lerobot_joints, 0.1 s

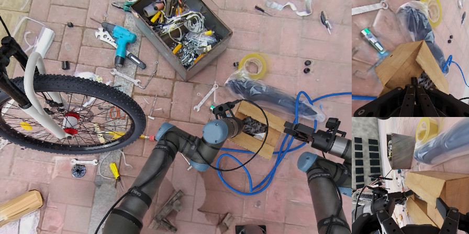R joints -114 -107 -120 -37 156 8, 506 -408 198, 43 80 -42, -20 -37 -91, 88. L joints -119 -120 -94 -29 67 -54, 531 -257 146, 20 -54 -82, 28 -77 58, 0. Camera 424 33 1199, 13 0 -99, -2 -100 0
{"right_j1.pos": -113.8, "right_j2.pos": -106.6, "right_j3.pos": -119.9, "right_j4.pos": -37.2, "right_j5.pos": 155.7, "right_j6.pos": 7.8, "right_grip.pos": 100, "left_j1.pos": -118.9, "left_j2.pos": -119.7, "left_j3.pos": -94.4, "left_j4.pos": -29.5, "left_j5.pos": 67.1, "left_j6.pos": -54.2, "left_grip.pos": 0}

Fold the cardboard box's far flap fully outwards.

{"right_j1.pos": -114.6, "right_j2.pos": -106.3, "right_j3.pos": -119.7, "right_j4.pos": -40.3, "right_j5.pos": 155.8, "right_j6.pos": 4.7, "right_grip.pos": 100, "left_j1.pos": -119.0, "left_j2.pos": -119.8, "left_j3.pos": -94.4, "left_j4.pos": -29.6, "left_j5.pos": 67.1, "left_j6.pos": -54.2, "left_grip.pos": 0}
